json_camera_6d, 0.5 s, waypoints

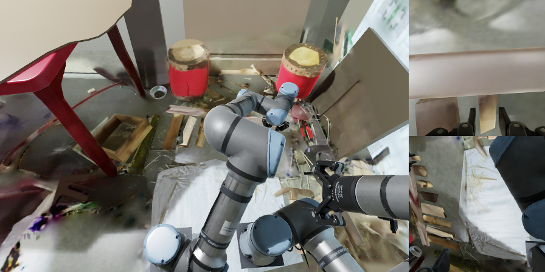R 272 147 581, -30 19 94, -13 96 -24, 88. L 364 -27 1177, 2 55 83, 95 24 -18, 29. Camera 1006, -2 -55 -84
{"right": {"position": [0.272, 0.147, 0.581], "rotation": [0.946, 0.196, 0.258, -0.134, 0.961, -0.241], "gripper": 0.088}, "left": {"position": [0.364, -0.027, 1.177], "rotation": [0.298, -0.799, 0.521, 0.954, 0.239, -0.180], "gripper": 0.029}}

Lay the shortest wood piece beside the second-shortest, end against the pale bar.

{"right": {"position": [0.272, 0.147, 0.581], "rotation": [0.946, 0.197, 0.259, -0.135, 0.961, -0.241], "gripper": 0.088}, "left": {"position": [0.363, -0.055, 1.138], "rotation": [0.299, -0.802, 0.517, 0.954, 0.238, -0.183], "gripper": 0.088}}
